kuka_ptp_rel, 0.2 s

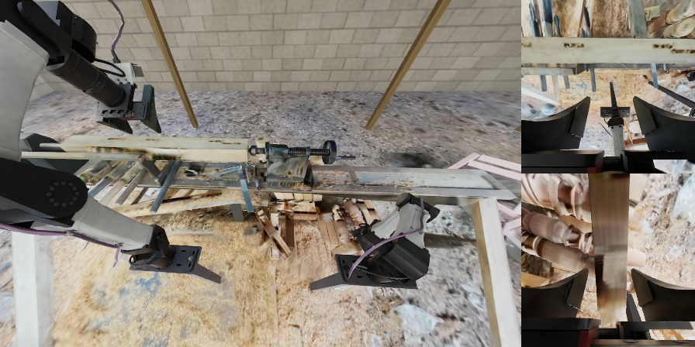R joints -45 193 80 49 12 22, 207 -569 -412, 16 -45 -88, -94 -34 1, 87. L joints 12 85 111 -86 6 9, 279 378 323, 50 0 -86, 2 -100 2, 87. Camera -91 1 564, 65 5 -76, 6 -100 -2

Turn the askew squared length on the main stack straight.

R: PTP_REL {A1 -0.10, A2 1.38, A3 2.34, A4 -0.86, A5 0.25, A6 0.05}
